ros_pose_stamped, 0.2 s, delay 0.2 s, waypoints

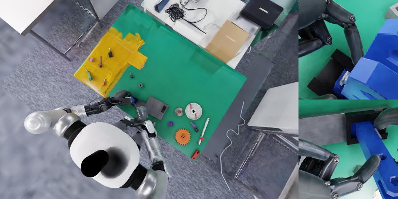R 262 64 96, -16 69 -71, 89 40 19, 104, tips 105 101 75, 61 171 146, 33 96 74, 11 104 76, -12 113 68. L 322 127 54, 19 -69 -70, -98 -19 -9, 37, tips 50 -124 94, 3 -138 150, -10 -96 73, -31 -98 75, -50 -97 68. Camera 291 -68 1117, 11 7 -99, 59 -80 1
right_pose: {position: {x: 0.2621, y: 0.0636, z: 0.0957}, orientation: {x: -0.470, y: -0.795, z: -0.277, w: 0.265}}
right_gripper: {position: 0.1040}
right_thumb: {thumb_x: 0.1055, thumb_y: 0.1014, thumb_z: 0.0752}
right_index: {index_x: 0.0612, index_y: 0.1710, index_z: 0.1462}
right_middle: {middle_x: 0.0328, middle_y: 0.0956, middle_z: 0.0738}
right_ring: {ring_x: 0.0108, ring_y: 0.1042, ring_z: 0.0761}
right_little: {little_x: -0.0115, little_y: 0.1134, little_z: 0.0675}
left_pose: {position: {x: 0.3221, y: 0.1273, z: 0.0542}, orientation: {x: 0.700, y: -0.601, z: 0.322, w: 0.213}}
left_gripper: {position: 0.0370}
left_thumb: {thumb_x: 0.0497, thumb_y: -0.1244, thumb_z: 0.0942}
left_index: {index_x: 0.0033, index_y: -0.1376, index_z: 0.1496}
left_middle: {middle_x: -0.0102, middle_y: -0.0960, middle_z: 0.0733}
left_ring: {ring_x: -0.0309, ring_y: -0.0975, ring_z: 0.0748}
left_little: {little_x: -0.0500, little_y: -0.0971, little_z: 0.0683}

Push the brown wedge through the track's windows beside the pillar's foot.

right_pose: {position: {x: 0.2626, y: 0.0634, z: 0.0949}, orientation: {x: -0.469, y: -0.796, z: -0.276, w: 0.265}}
left_pose: {position: {x: 0.3192, y: 0.1374, z: 0.0579}, orientation: {x: 0.700, y: -0.602, z: 0.320, w: 0.212}}
left_gripper: {position: 0.0415}
left_thumb: {thumb_x: 0.0493, thumb_y: -0.1248, thumb_z: 0.0934}
left_index: {index_x: 0.0034, index_y: -0.1367, index_z: 0.1492}
